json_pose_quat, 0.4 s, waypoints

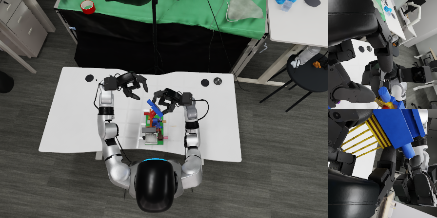R 288 -6 336, -71 71 -6, 62 66 42, 48, tips 2 56 135, -1 114 130, -42 45 65. L 331 55 398, -61 -66 -43, -58 75 -31, 35, tips 13 -63 127, 12 -107 133, -36 -43 61. Camera -3 -33 1091, 36 0 -93, -2 -100 0
{"right": {"position": [0.288, -0.006, 0.336], "rotation": [0.561, -0.128, -0.718, -0.391], "gripper": 0.048, "thumb": [0.002, 0.056, 0.135], "index": [-0.001, 0.114, 0.130], "middle": [-0.042, 0.045, 0.065]}, "left": {"position": [0.331, 0.055, 0.398], "rotation": [0.443, 0.196, -0.824, 0.295], "gripper": 0.035, "thumb": [0.013, -0.063, 0.127], "index": [0.012, -0.107, 0.133], "middle": [-0.036, -0.043, 0.061]}}

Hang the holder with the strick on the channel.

{"right": {"position": [0.288, -0.007, 0.338], "rotation": [0.561, -0.124, -0.719, -0.392], "gripper": 0.000}, "left": {"position": [0.330, 0.055, 0.400], "rotation": [0.442, 0.194, -0.824, 0.296], "gripper": 0.032, "middle": [-0.036, -0.043, 0.060]}}
